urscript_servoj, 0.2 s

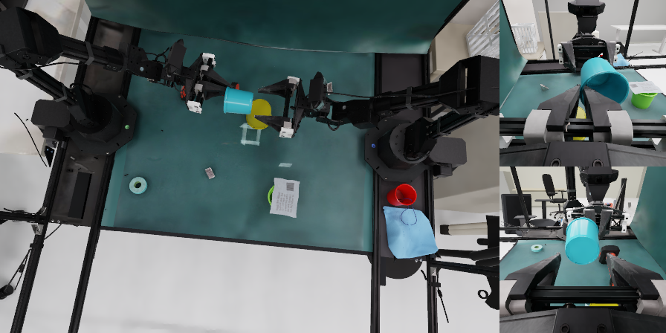R joints -6 1 52 -3 -51 2, 31 -22 209, 5 100 -1, 100 -5 0, 67. L joints 26 -5 57 41 -60 -24, 63 60 209, -15 -99 -2, -99 15 1, 1. Camera -312 -18 949, 23 1 -97, 9 -100 1
servoj([-0.0985, 0.0166, 0.9154, -0.0581, -0.8877, 0.0400]) # right
rq_move(1) # right
servoj([0.4529, -0.0819, 0.9888, 0.7130, -1.0426, -0.4243]) # left
rq_move(250) # left

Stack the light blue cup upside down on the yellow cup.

servoj([-0.0926, 0.0222, 0.9004, -0.0548, -0.8801, 0.0371]) # right
rq_move(0) # right
rq_move(255) # left
